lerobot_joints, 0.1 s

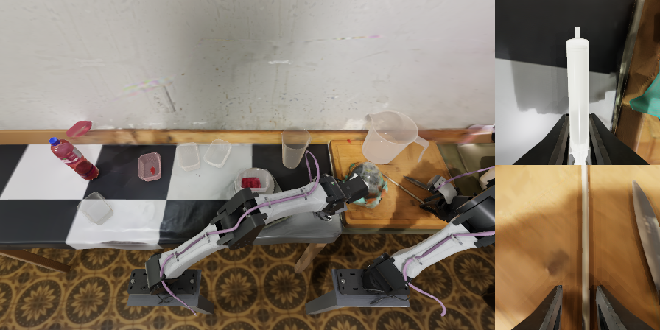R joints -60 114 73 -58 -34 -105, 239 -541 53, 41 39 -82, 68 -74 -1, 26. L joints -69 148 132 -57 -13 -79, 234 -206 44, 30 -19 -93, 16 -96 25, 15. Camera -120 44 883, 53 2 -85, 0 -100 -2
{"right_j1.pos": -60.1, "right_j2.pos": 114.4, "right_j3.pos": 73.3, "right_j4.pos": -58.1, "right_j5.pos": -33.6, "right_j6.pos": -105.4, "right_grip.pos": 29, "left_j1.pos": -69.3, "left_j2.pos": 147.7, "left_j3.pos": 132.2, "left_j4.pos": -57.2, "left_j5.pos": -12.6, "left_j6.pos": -78.9, "left_grip.pos": 17}

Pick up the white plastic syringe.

{"right_j1.pos": -60.1, "right_j2.pos": 114.4, "right_j3.pos": 73.3, "right_j4.pos": -58.1, "right_j5.pos": -33.6, "right_j6.pos": -105.4, "right_grip.pos": 30, "left_j1.pos": -69.1, "left_j2.pos": 147.1, "left_j3.pos": 133.3, "left_j4.pos": -58.2, "left_j5.pos": -12.3, "left_j6.pos": -78.8, "left_grip.pos": 11}
